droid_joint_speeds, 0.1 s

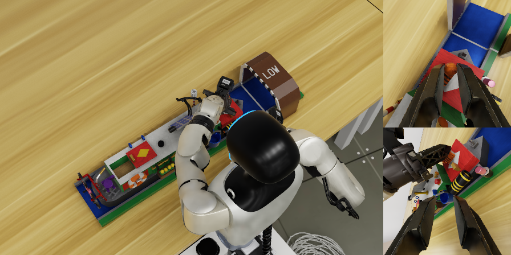R joints 46 -19 -12 -46 93 31 -21, 191 -161 138, 84 24 -49, -32 -52 -79, 24. L joints -71 -17 -68 60 -58 37 -5, 310 -190 107, 30 -59 -75, -89 -46 0, 16. Camera -308 417 1554, 37 -29 -88, -62 -79 0

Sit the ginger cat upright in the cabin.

[-0.28, -0.46, -0.07, -0.22, 0.17, 0.17, -0.66, 0.71, -0.03, 0.01, -0.01, 0.04, 0.03, -0.04, -0.13, 0.91]
